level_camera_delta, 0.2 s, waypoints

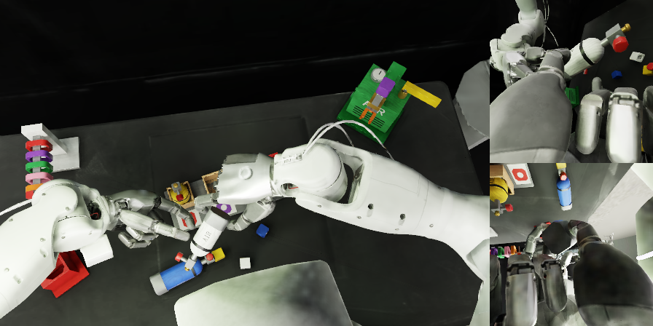R -46 814 181, -34 92 -20, 85 20 -49, 40, tips -55 -70 201, -52 -120 200, -27 -76 100, -7 -79 93, 14 -82 85. L -112 830 152, 86 19 -48, 5 89 45, 53, tips -52 64 198, -50 128 198, -26 77 98, -6 78 94, 16 80 88. Camera 1028, 0 94 33, 100 0 0

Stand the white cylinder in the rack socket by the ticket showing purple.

R500500500500500500460t500500500i500500500l500500500 L500500500500500500503
